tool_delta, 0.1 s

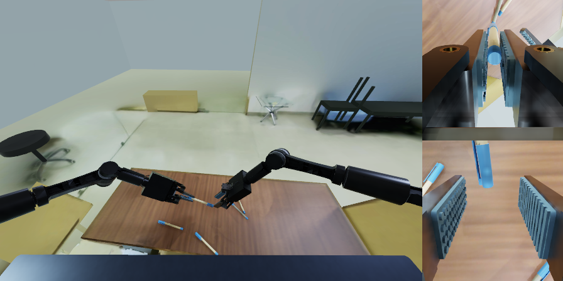R 27 656 351, -54 84 4, 12 3 99, 38. L -100 620 347, 79 61 2, 42 -57 70, 8. Base. Camera 820, 0 63 78, 100 1 0

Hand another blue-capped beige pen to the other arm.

R476524496491493523504 L528501456504517501497
